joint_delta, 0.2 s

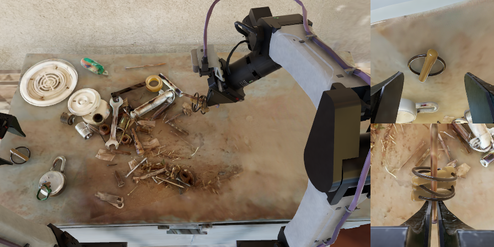R joints 9 110 87 -65 -49 -86, 347 -71 115, -9 75 -66, 99 11 -1, 5. L joints 41 110 75 -52 0 -36, 262 428 34, 4 3 -100, 97 -22 3, 72. Camera 6 -6 692, 44 -1 -90, -1 -100 0

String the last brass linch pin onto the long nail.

R500500500500500500495 L500499499501501507501
